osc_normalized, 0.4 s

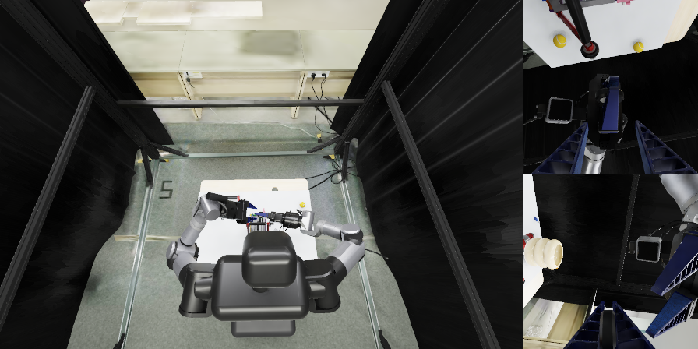R 325 18 292, 13 99 -6, -14 8 99, 10. L 318 21 335, 5 -70 -72, 99 -6 13, 50. Camera 40 -1 1440, 42 -1 -91, -2 -100 1

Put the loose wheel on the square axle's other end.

[-0.009, 0.009, 0.015, 0.188, -0.021, -0.040, 1.00, 0.029, 0.084, -0.092, -0.371, 0.029, -0.159, -0.07]
